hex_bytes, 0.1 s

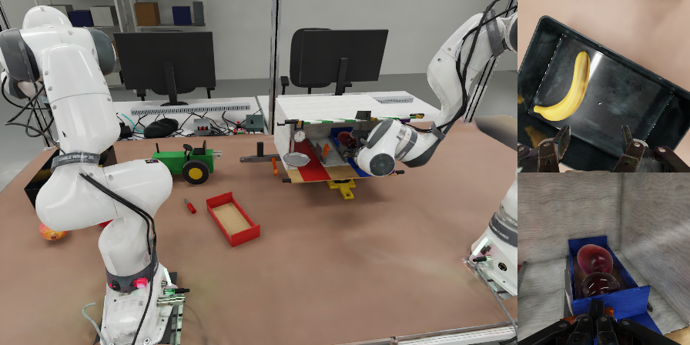R 401 573 1072, 12 39 91, 99 -1 -12, 0. L -728 534 1053, -1 100 1, 62 1 -78, 59. Camera 723, 0 53 85, 100 -1 0

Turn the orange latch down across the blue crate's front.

800800800800800800FFF8008008008008008004B1
